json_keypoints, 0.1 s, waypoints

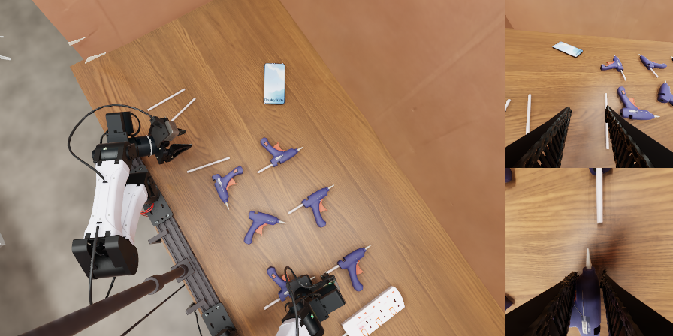R 274 -235 32, 23 11 -97, -7 -99 -13, 30. L 189 314 135, 85 -15 -51, -10 -99 12, 45. Camera 218 -18 999, 11 17 -98, 85 -52 1
{"right": {"points": [246.2, -248.7, 148.3, 275.2, -210.6, 35.5, 271.9, -259.8, 29.0]}, "left": {"points": [87.2, 331.4, 195.7, 185.9, 281.8, 138.9, 192.2, 345.6, 130.8]}}

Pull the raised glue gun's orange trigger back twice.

{"right": {"points": [244.7, -249.7, 135.6, 271.2, -232.5, 19.4, 270.0, -252.4, 17.9]}, "left": {"points": [74.5, 369.7, 166.5, 176.9, 334.6, 105.6, 176.6, 398.1, 101.8]}}
